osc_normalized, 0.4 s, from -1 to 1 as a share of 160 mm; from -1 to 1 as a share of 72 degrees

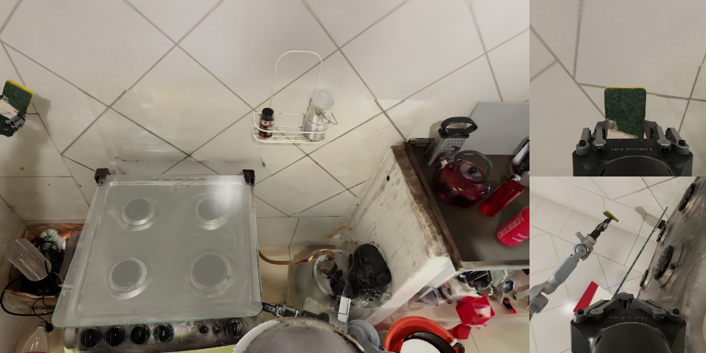R 287 -33 63, 34 93 12, 40 -2 -92, 0. L 750 582 314, 97 -1 -24, -15 -82 -55, 52. Camera 1 58 957, 61 -13 -78, -9 -99 10

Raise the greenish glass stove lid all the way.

[0.210, -0.002, 0.526, 0.036, -0.051, 0.004, 1.00, 0.000, 0.000, 0.000, 0.000, 0.000, 0.000, 0.78]
